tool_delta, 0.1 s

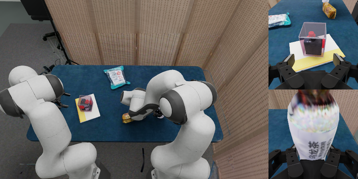R 213 996 518, 85 52 1, 1 1 -100, 52. L -457 990 578, 81 58 7, 8 1 -100, 85. Camera 1110, 1 82 57, 100 -1 0

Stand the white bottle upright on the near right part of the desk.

R507499503497506500460 L501503503500500500501
